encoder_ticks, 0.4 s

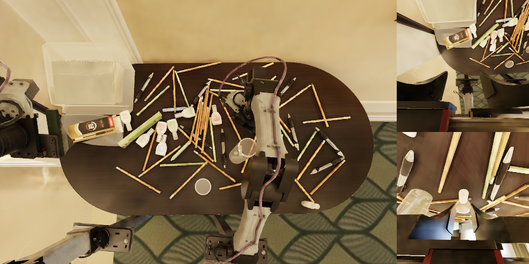R joints -1 135 116 -75 4 -58, 420 -279 39, -7 -6 -100, 84 -54 -2, 38. L joints 11 86 111 -88 6 9, 276 275 303, 47 -1 -88, 1 -100 2, 87. Camera 195 -85 822, 24 2 -97, 8 -100 0
2037,3582,3364,1196,2092,1384,38,2179,3027,3311,1051,2114,2152,87

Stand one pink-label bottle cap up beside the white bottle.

1904,3337,3166,1332,2168,1483,0,2179,3027,3311,1051,2114,2152,87
